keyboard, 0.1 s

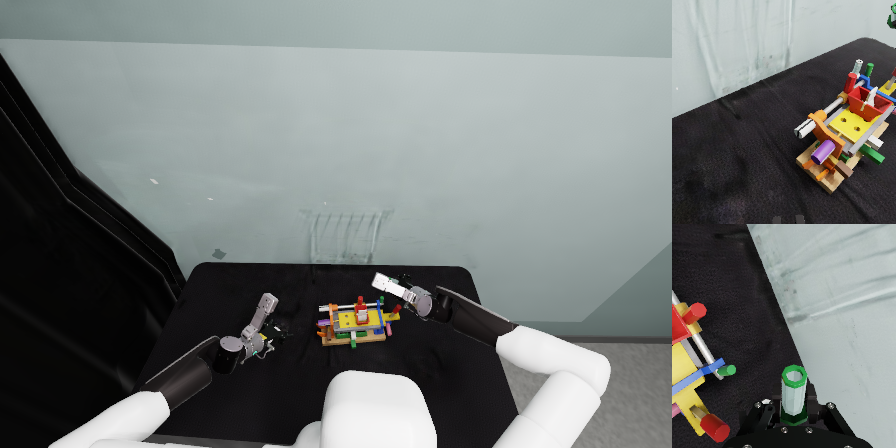R 229 951 657, -26 60 75, 37 -66 65, 21. L -143 1020 519, 46 62 64, 81 0 -58, 13. Camera 1197, 2 71 70, 100 -3 0

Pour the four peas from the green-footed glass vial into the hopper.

R> d12 r2 w5 e2 j2 x21
